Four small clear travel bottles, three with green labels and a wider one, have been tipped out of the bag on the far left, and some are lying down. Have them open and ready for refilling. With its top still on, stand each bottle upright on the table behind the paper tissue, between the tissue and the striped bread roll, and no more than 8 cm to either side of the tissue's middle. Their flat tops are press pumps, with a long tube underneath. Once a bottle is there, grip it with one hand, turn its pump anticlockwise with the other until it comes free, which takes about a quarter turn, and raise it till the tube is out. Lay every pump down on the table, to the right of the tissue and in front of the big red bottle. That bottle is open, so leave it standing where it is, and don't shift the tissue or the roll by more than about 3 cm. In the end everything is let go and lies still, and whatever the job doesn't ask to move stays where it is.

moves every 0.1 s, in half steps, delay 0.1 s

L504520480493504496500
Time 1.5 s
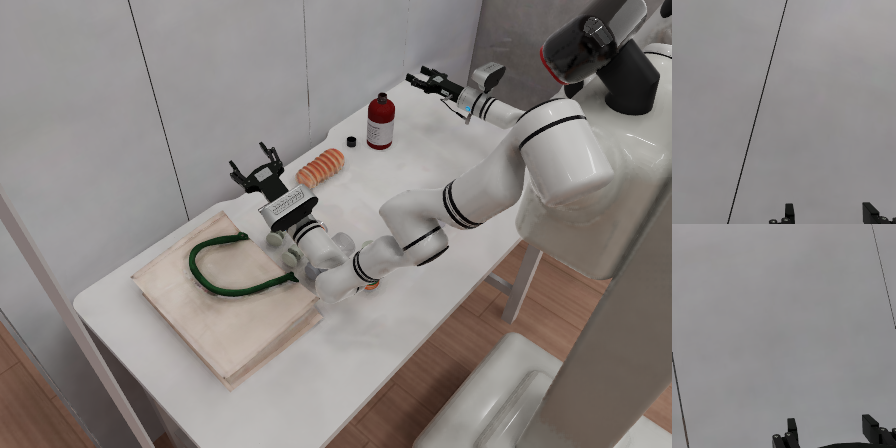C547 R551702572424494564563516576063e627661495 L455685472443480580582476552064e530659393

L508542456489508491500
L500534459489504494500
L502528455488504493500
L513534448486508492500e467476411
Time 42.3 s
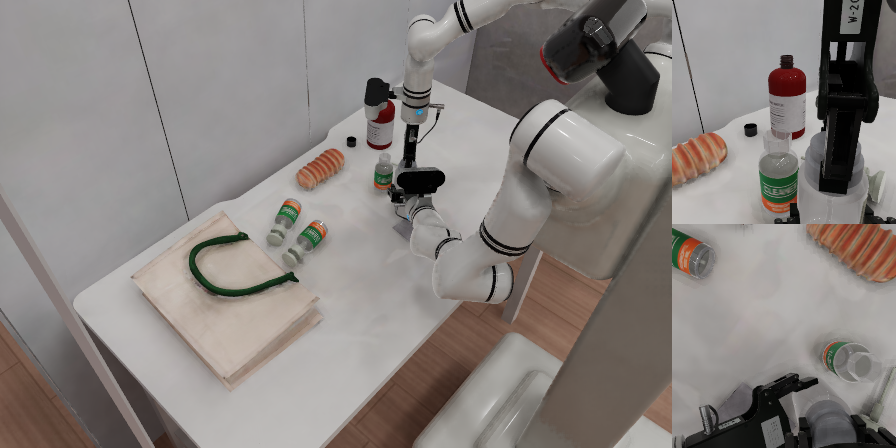C547 R541719498499600500508500600042e586608493 L542733499494543590600500507055e553669380

R503494499500462500500
R502492501500462500500
R502490501500462500500 Le490498501
R502482501500478500500 Le488498500
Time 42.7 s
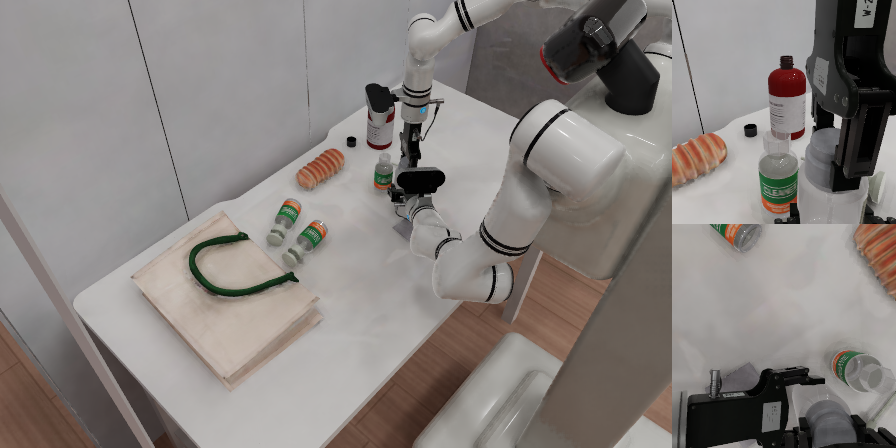C547 R541718498499600500483500598042e586608494 L542733499494543590600500506055e553669380

R500472500
R497452501 L496500500
R500438500
R495430502
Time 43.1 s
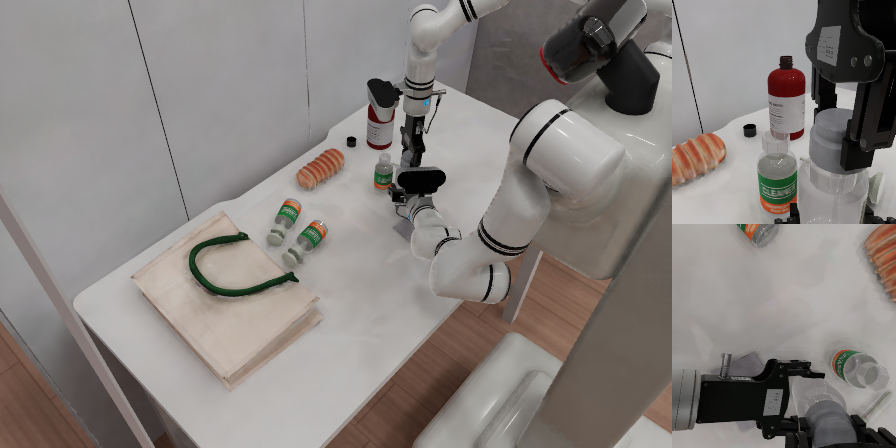C547 R542712498500600500473500596042e587603495 L542733500494542590600500507055e552669380

R495434502
R496444500
R496456498
R498466499
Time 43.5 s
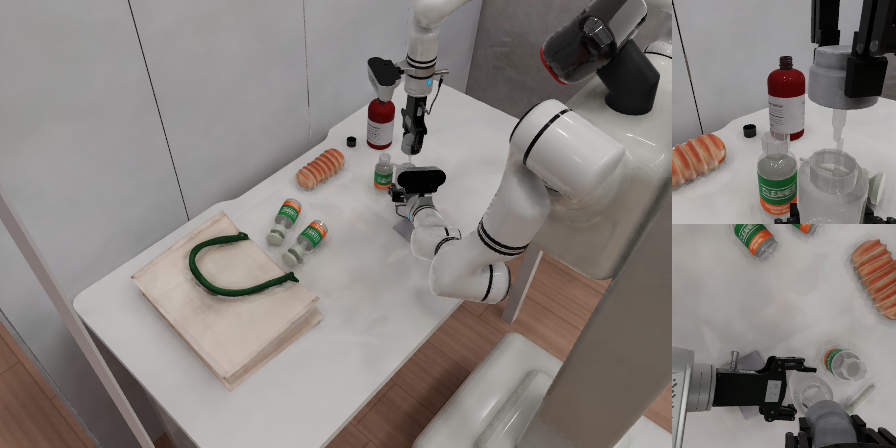C547 R542702498500600500473500596042e588595496 L542733500494542590600500507055e552669380

R499470497
R499474497
R497478496
R499480497
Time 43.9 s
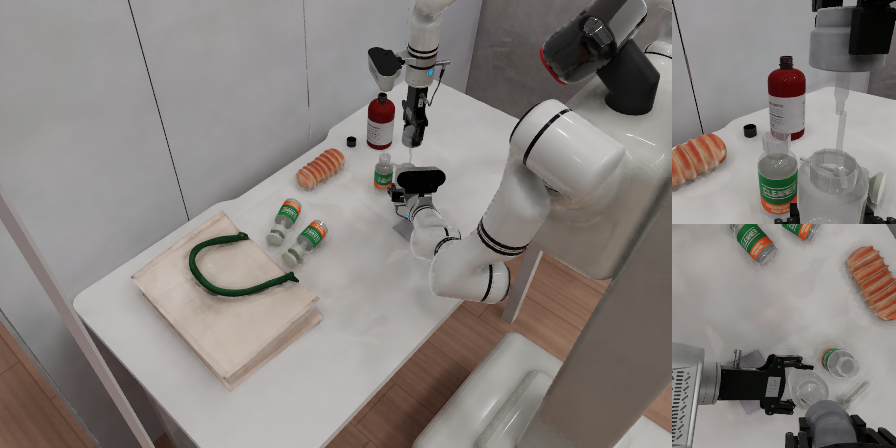C547 R542696499500600500473500596042e589591496 L542733500494542590600500507055e552669380

R497480496
R499480497
R499482497
R499488497
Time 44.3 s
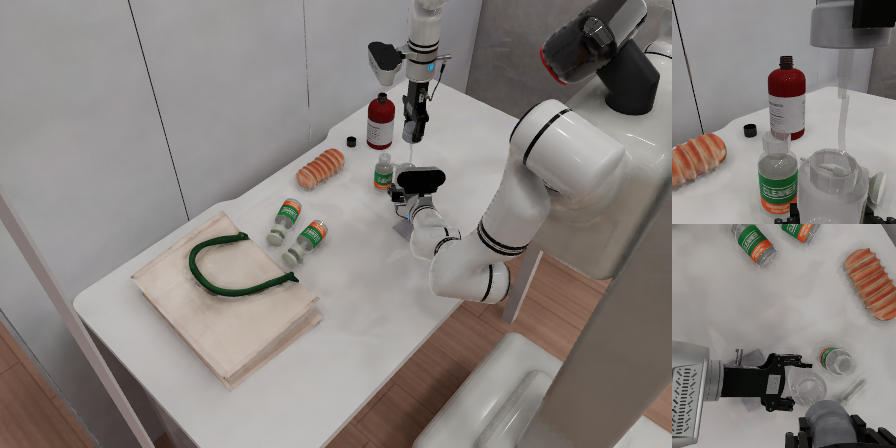C547 R542693499500600500473500596042e590590496 L542733500494542590600500507055e551669380

R497492496
R498494495
R497496496
R497498496
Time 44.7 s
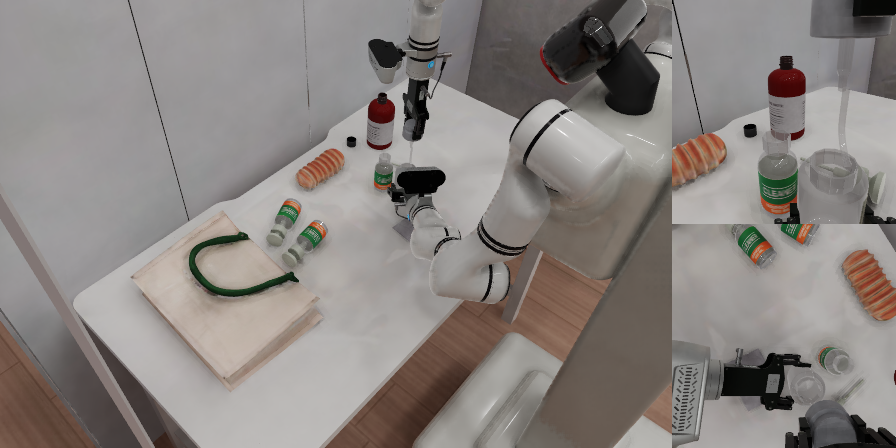C547 R542692499500600500473500596042e590589496 L542733500494542590600500507055e551669380

R500498496
R500498496
R500498496
R497496496
R497496496
R499496497
R497496496
R497496496
R497496496500500500507 L500500500500500500514
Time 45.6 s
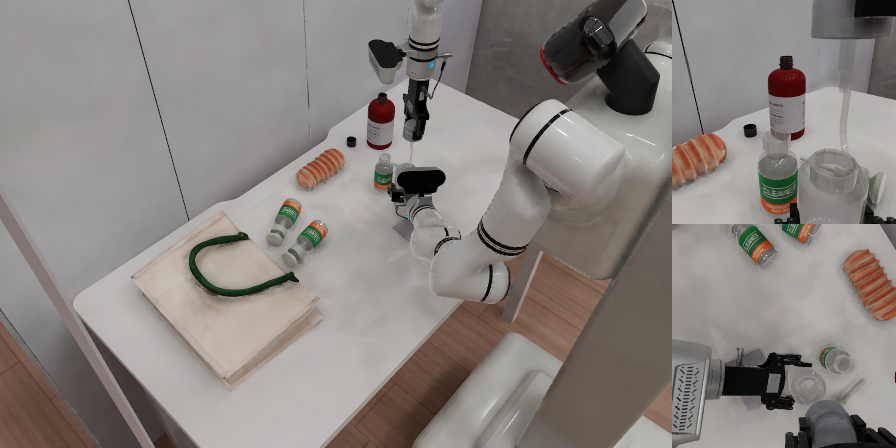C547 R542692499500600500473500596042e590589496 L542733500494542590600500507055e551669380

R497496496 L500500500500500500508
R499498497 L500500500500500500506
R500498496
R500498496
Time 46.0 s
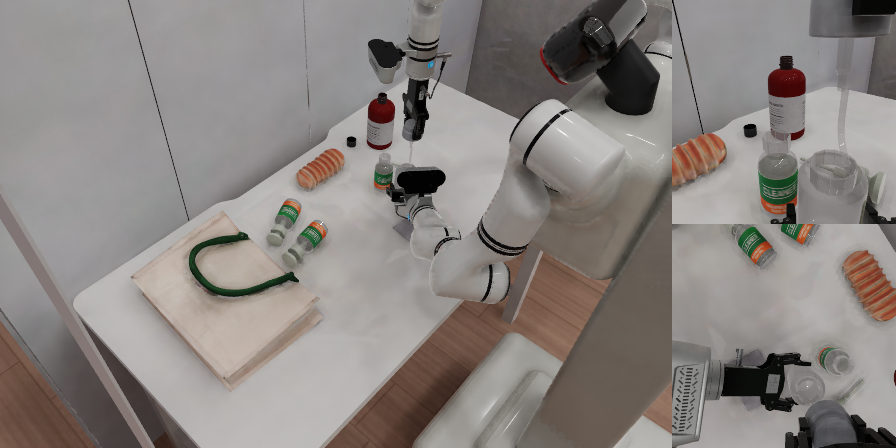C547 R542692499500600500473499596042e590589496 L542733500494542590600500507062e551669380

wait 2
R503498506499504506500 L501492482501498494500
R506498517497510514500 L501484464500496488500
R509494530498512520500 L491486442498492478500
R511494534500512521500 L481488430496488470500
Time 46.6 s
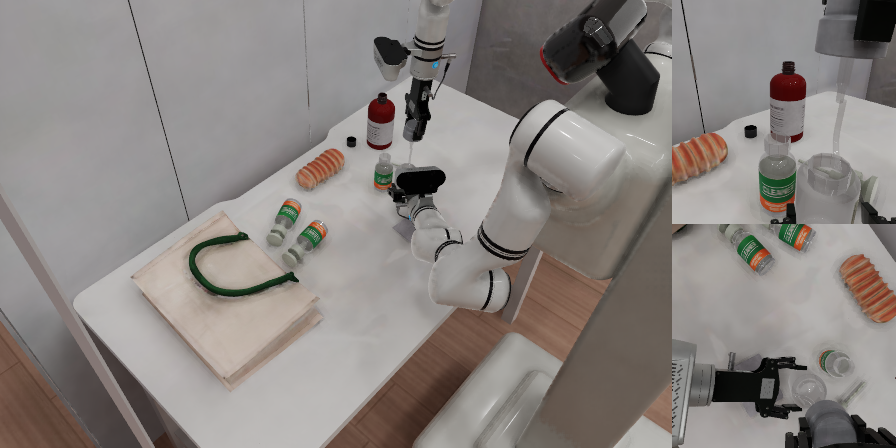C547 R542692499493600499477499597042e594585499 L543730496495542591599493508062e550668375

R511494529500512521500 L468494434495484468500
R512496532498514520500 L462498445493484467500
R514496533497514521500 L462500454493484467500
R515498536498516524500 L459500462492484468500
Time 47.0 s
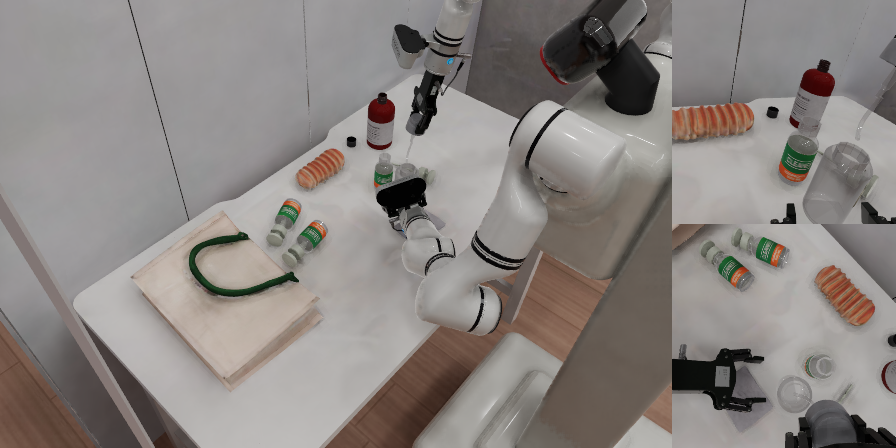C547 R545692505479598500486497599042e603579506 L537728484496545589593469520062e543664364

R516502536498516524500 L461502467492484468500
R516504536498516524500 L461500472491484470500
R518512537498516524500 L459500475491482470500
R519516536495516525500 L460500478491482470500
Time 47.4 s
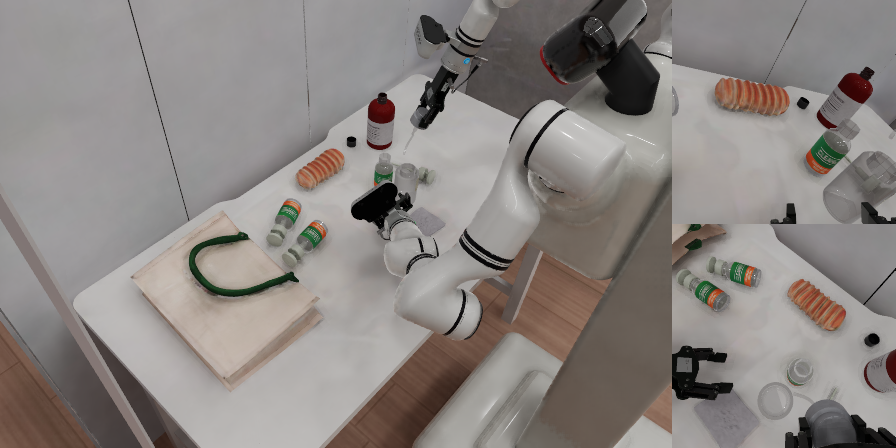C547 R548694512463593502498497600042e611575510 L529728478497551586579449533062e535659360

R519524531495516525500 L457500479491480470500
R522530530495516525500 L458500481489480471500
R518536517496514523500 L460500482489480471500
R516540516496516523500 L461498483490480472500
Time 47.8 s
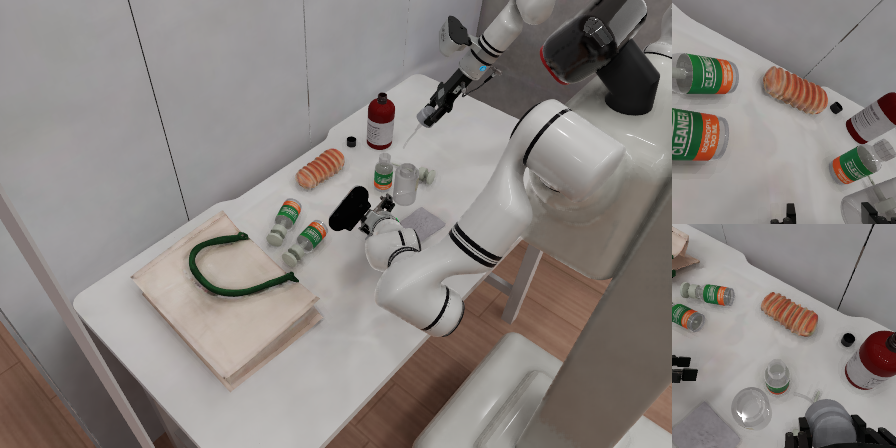C547 R553699520448585506510500599042e611578511 L521728474496558581560436548062e528655360

R524548515499516522500 L460498482489478471500
R525552516502518522500 L461496483488478473500
R530554512503520520500 L466496483489478474500
R530552507504520518500 L468500483488478473500
